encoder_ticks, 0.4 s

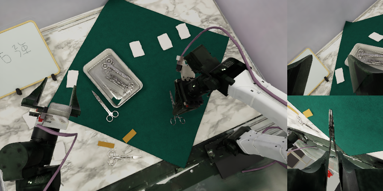R joints 14 80 54 -54 -32 30, 197 -150 116, 2 55 -84, -23 -81 -53, 17. L joints -18 67 39 31 18 25, 375 149 281, 81 -58 5, -50 -74 -44, 72. Camera 155 -2 774, 21 -9 -97, -40 -91 0
2206,2958,2660,1439,1686,2391,17,1842,2812,2490,2406,2255,2337,72

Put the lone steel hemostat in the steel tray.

2212,2975,2627,1667,1420,2440,0,1857,2869,2426,2525,2444,2554,63
